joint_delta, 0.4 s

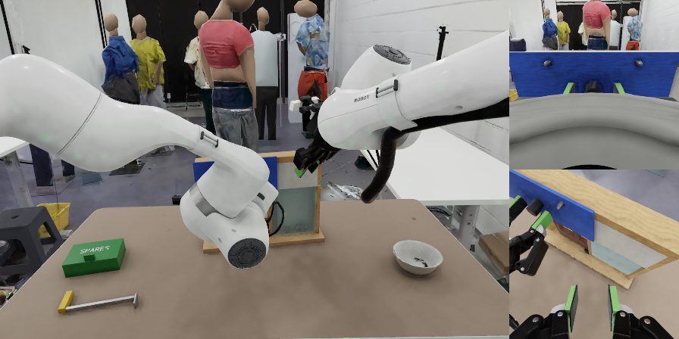R joints 25 -23 2 -139 12 153 -15, 496 -145 272, 50 35 -79, 58 -82 0, 39. L joints 1 11 -55 -129 119 106 -137, 554 29 227, 100 9 -1, 9 -100 0, 57. Camera -268 -27 581, 93 1 -37, -1 -100 -4

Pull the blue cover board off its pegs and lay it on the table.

R500500500500500500500501 L498504501499506492497455
